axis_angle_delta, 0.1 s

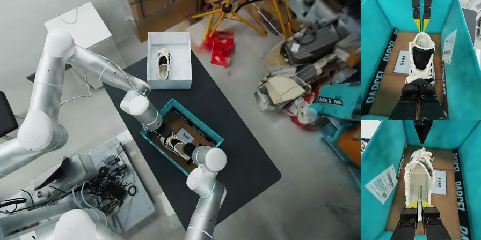R 729 -139 106, -14 28 -95, 91 42 -1, 5. L 660 23 120, 15 -31 -94, -91 -42 0, 0. Camera 615 -214 1309, 14 22 -96, 86 -50 0

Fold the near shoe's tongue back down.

right position: 0.5 -0.7 1.4; rotation: 0.92 0.22 -0.33 1.4; gripper: 0.4
left position: -0.1 -0.4 1.1; rotation: -0.45 -0.08 -0.89 0.2
